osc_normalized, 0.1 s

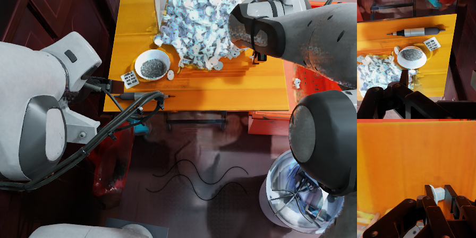R 640 -103 22, 0 0 -100, -99 -10 0, 24. L 346 273 276, 46 1 -89, -2 100 1, 88. Camera 73 -1 810, 37 14 -92, 16 -98 -9

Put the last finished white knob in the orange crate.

[0.000, 0.000, 0.000, 0.008, 0.002, -0.001, 1.00, 0.000, 0.000, 0.000, 0.000, 0.000, 0.000, -1.00]
